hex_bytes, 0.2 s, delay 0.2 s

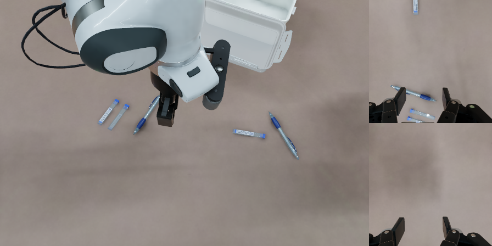R 484 676 436, 0 100 0, -14 0 99, 61. L -20 677 358, -3 100 0, -18 -1 -98, 60. Camera 799, 1 90 43, 100 -1 0

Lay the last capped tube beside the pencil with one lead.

80080080080080080050F76B8207CC8017F780B506
